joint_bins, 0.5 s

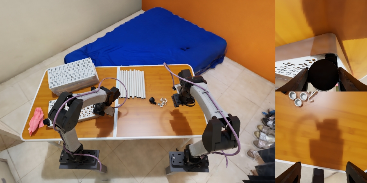R joints 10 87 72 -70 0 -5, 275 -262 167, 9 2 -100, 25 -97 0, 54. L joints -31 106 63 -60 -30 63, 270 246 66, 9 52 -85, -99 13 -2, 36. Camera -137 -37 947, 53 2 -85, 2 -100 -1

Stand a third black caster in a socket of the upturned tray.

128 128 128 128 128 128 153 128 127 129 125 129 129 176
